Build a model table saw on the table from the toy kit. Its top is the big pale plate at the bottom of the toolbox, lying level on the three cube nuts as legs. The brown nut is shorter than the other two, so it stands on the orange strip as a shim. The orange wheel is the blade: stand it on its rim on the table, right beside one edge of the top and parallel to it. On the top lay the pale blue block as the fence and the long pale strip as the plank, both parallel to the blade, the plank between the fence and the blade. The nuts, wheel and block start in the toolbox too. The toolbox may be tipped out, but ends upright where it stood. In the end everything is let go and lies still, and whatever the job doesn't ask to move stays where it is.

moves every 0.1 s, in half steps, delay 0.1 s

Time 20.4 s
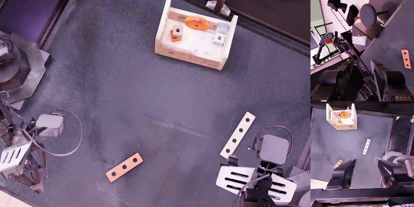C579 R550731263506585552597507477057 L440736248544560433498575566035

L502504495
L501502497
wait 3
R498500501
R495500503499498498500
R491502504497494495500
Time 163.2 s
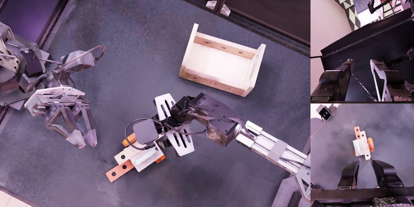C579 R503768277461590481463504593028 L470695266567482428541590515033

R507496490
R502496495
R499494494
R499494494
R499496494
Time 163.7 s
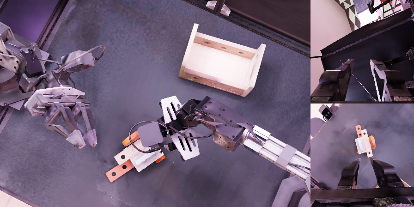C579 R505767276462591482464504593029 L470695266567482428541590515033

hold
hold
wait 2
R508506523501510497500
R534520583503532488500
R572538654504558476500
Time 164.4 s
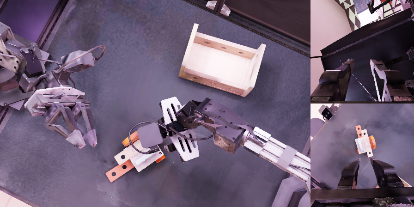C579 R506767277463591483467504594029 L470695266567482428541590515033

R615554714505582467500
R643554727506590466500
R644546696508580470500
R610532632505554478500
R554516568504526489500
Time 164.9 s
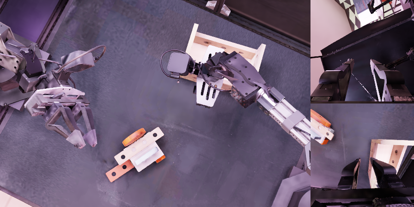C579 R532777316480598503527502596029 L470695266567482428541590515033

R514506526503508497500
R499502512
R498500510
R498500510
R498502510
R498500510
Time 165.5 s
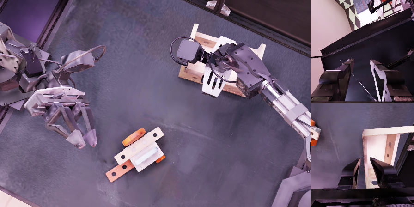C579 R536778321484599505534501594029 L470695266567482428541590515033

R500500504
hold
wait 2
R502512499
R504524498499498498500
R506534495
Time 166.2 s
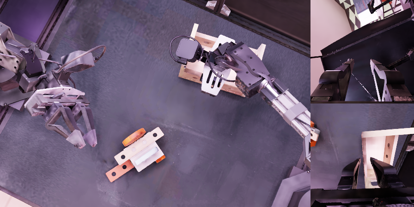C579 R536779323483598507534500594029 L470695266567482428541590515033

R508542490
R509542491497496497500
R509544491497496497500
R510544489495496498500
R513542490495496498500
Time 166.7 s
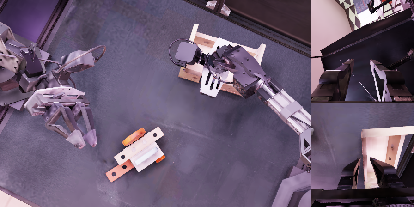C579 R536785323484598506533500594029 L470695266567482428541590515033

R511532490
R509528491
R507524492
R507520490
R507516490
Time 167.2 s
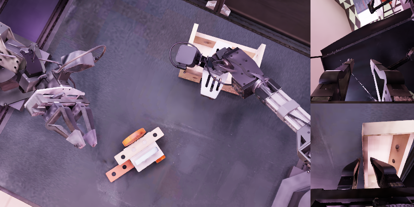C579 R536790322484599505532500595029 L470695266567482428541590515033

R504508494
R503504497500498500500
R504502498500498500471
R503502497500498500471
R504502494499498498484
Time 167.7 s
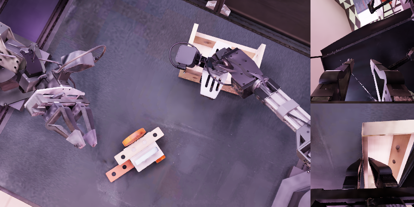C579 R536791323484599505532500595014 L470695266567482428541590515033

R505502496499500498489
R505502496499500498488
R505502496499498498488
R500494500
R497486503500500500490
R492488510
R486488517
R477488526503498503490
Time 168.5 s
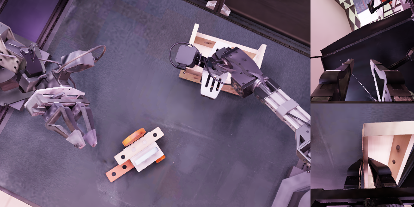C579 R536791322485599504531501595012 L470695266567482428541590515033

R474490530
R471490533503496503490
R470490534503496503490
R467490533502494504490
R468490530502494504490
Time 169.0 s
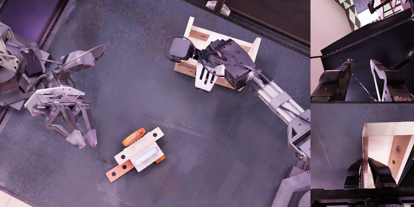C579 R533791328485599504530501595012 L470695266567482428541590515033

R468490530503494503490
R470490525503494503490
R468488526503494503490
R466488527503494503490
R465488529503494503490
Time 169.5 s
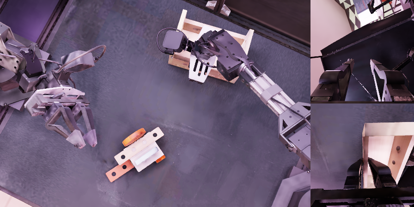C579 R528791333485599503528501596012 L470695266567482428541590515033

R464486528503492503490
R463488526502492504490
R464488528503492503490
R463488526503492503490
R466488522503492503490
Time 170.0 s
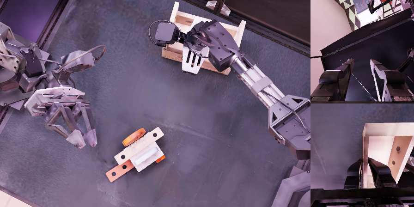C579 R524791339485599503525501597012 L470695266567482428541590515033

R474490514503494503490
R480494509
R481496507
R482500504
R484498503
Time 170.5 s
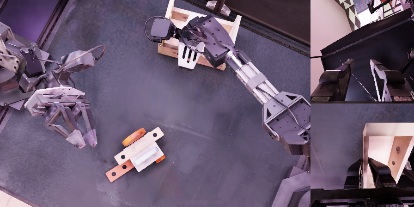C579 R521791342484599503524500597012 L470695266567482428541590515033

R487498501
R487498500
R488498499
R488498499501498502515
R488498499501498502515
R488498499501498502511
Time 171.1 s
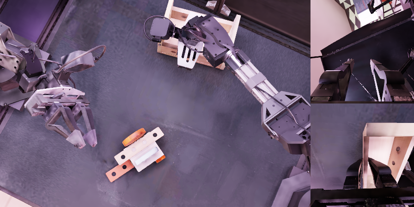C579 R521791342484599504524500597019 L470695266567482428541590515033

R493494499
R496494502
R501496502
R501464502
R501432502
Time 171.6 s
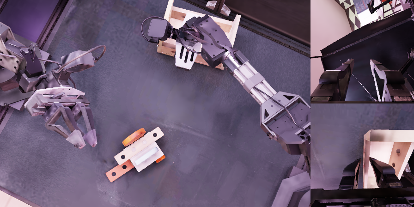C579 R519791342484599504523500597025 L470695266567482428541590515033

R501410502
R502398504
R507418497
R516444486
R519458480
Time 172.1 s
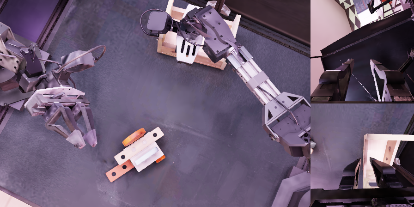C579 R519777341484599503521501598025 L470695266567482428541590515033

R524468476
R522472476
R522476476499502498500
R521480479
R517484483
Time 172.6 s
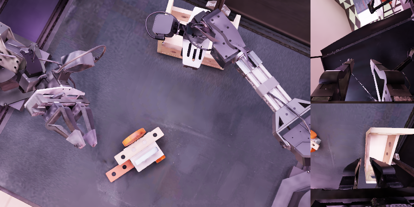C579 R523772337484599503522500598025 L470695266567482428541590515033

R528460469
R541438455501502502500
R533446462
R521472479
R514496491
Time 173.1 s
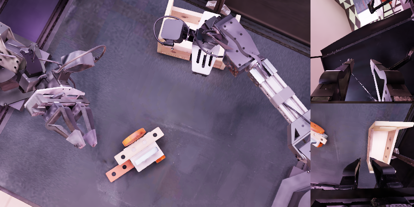C579 R527764331483598504522500598025 L470695266567482428541590515033

R510500498
R508498498
R508498498
R507500497
R504498498
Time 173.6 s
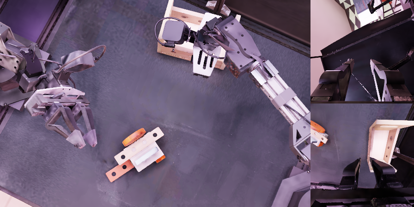C579 R528764330483598504522500598025 L470695266567482428541590515033

hold
hold
hold
hold
hold
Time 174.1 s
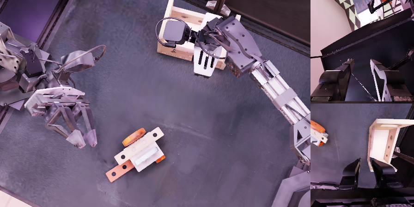C579 R528763330483598504522500598025 L470695266567482428541590515033

hold
hold
hold
hold
hold
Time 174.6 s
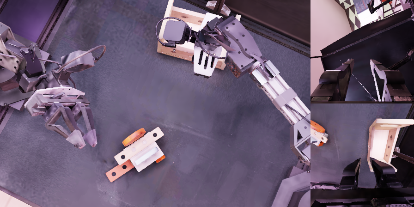C579 R528763330483598504522500598025 L470695266567482428541590515033

hold
hold
hold
hold
hold
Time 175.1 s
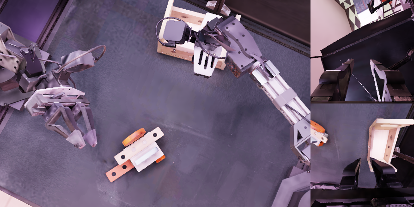C579 R528763330483598504522500598025 L470695266567482428541590515033

done
